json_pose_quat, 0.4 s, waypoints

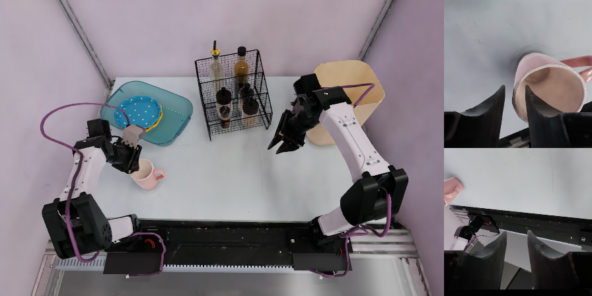R 240 -155 220, 14 44 -89, -31 -83 -46, 26. L 242 328 100, 42 -25 -87, -49 -87 2, 25. Camera -198 -23 943, 52 4 -86, 1 -100 -4
{"right": {"position": [0.240, -0.155, 0.220], "rotation": [0.234, -0.957, 0.170, -0.031], "gripper": 0.026}, "left": {"position": [0.242, 0.328, 0.100], "rotation": [0.074, 0.937, -0.242, 0.242], "gripper": 0.025}}

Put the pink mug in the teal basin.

{"left": {"position": [0.243, 0.330, 0.100], "rotation": [0.067, 0.937, -0.244, 0.241], "gripper": 0.000}}
